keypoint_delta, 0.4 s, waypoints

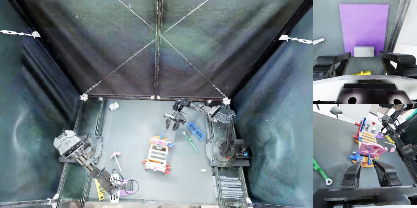R 112 1089 366, -35 48 -80, -91 -38 17, 31. L -223 1184 23, 0 100 0, 13 0 -99, 61. Camera 1215, 2 88 47, 100 -2 0

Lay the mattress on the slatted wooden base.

R500500500504502499496498500 L500510501499501495499501504
